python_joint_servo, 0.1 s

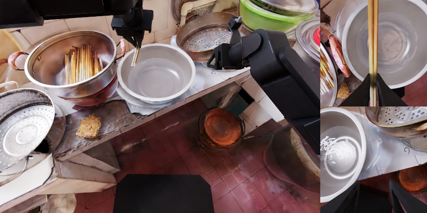R joints -34 31 36 -106 -48 -31 76, 597 -165 167, 48 30 -82, 23 -95 -21, 49. L joints 87 -25 -94 96 98 65 -67, 615 99 231, 20 -1 -98, -9 -100 -1, 10. Torso joints 60. Base. Camera 217 26 520, 50 0 -86, 1 -100 0
right.servo_j([-0.591, 0.547, 0.631, -1.849, -0.841, -0.546, 1.333])
right.gripper.move(0.049)
left.servo_j([1.526, -0.432, -1.645, 1.669, 1.703, 1.143, -1.169])
left.gripper.move(0.010)
torso.move(0.060)
base.move(0.000, 0.000, 0.000)

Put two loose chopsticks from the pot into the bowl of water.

right.gripper.move(0.050)
left.servo_j([1.483, -0.374, -1.645, 1.631, 1.698, 1.136, -1.149])
left.gripper.move(0.008)
